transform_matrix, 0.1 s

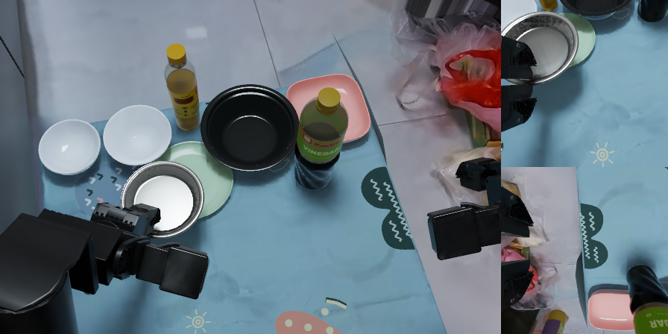R 415 -328 132, 47 -2 -88, 88 1 47, 28. L 474 119 94, 34 -20 -92, -80 45 -39, 7. Camera 167 39 921, 41 -9 -91, -22 -97 0
right matrix: 0.003 0.884 0.468 0.415 1.000 0.006 -0.018 -0.328 -0.018 0.468 -0.884 0.132; gripper: 0.028
left matrix: -0.497 -0.799 0.340 0.474 -0.868 0.454 -0.201 0.119 0.006 -0.395 -0.919 0.094; gripper: 0.007

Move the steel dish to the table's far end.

left matrix: -0.454 -0.823 0.341 0.480 -0.891 0.415 -0.185 0.141 0.011 -0.388 -0.921 0.091; gripper: 0.000
